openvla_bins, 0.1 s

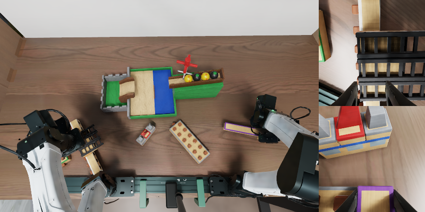R 486 126 750, 69 38 61, -21 92 -34, 31. L -314 143 672, -8 21 97, 85 -49 18, 29. Camera 806, -2 -34 -94

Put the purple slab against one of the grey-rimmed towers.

128 129 131 129 129 129 49 128 128 128 128 128 128 78
